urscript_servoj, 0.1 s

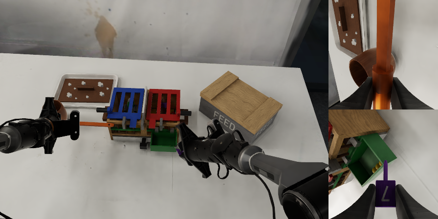R joints 23 87 -37 63 13 18, 288 -85 105, 44 46 -77, -57 -52 -64, 21. L joints -10 85 -33 86 15 -3, 352 313 110, 67 19 -71, -73 -1 -69, 19. Camera -152 -69 821, 63 5 -77, 8 -100 0
servoj([0.4055, 1.5113, -0.6509, 1.1040, 0.2279, 0.3095]) # right
rq_move(200) # right
servoj([-0.1740, 1.4788, -0.5813, 1.4950, 0.2536, -0.0539]) # left
rq_move(207) # left

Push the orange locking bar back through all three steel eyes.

servoj([0.3504, 1.5285, -0.7127, 1.1311, 0.3233, 0.4428]) # right
rq_move(255) # right
servoj([-0.2033, 1.4723, -0.5918, 1.5121, 0.2716, -0.0968]) # left
rq_move(255) # left
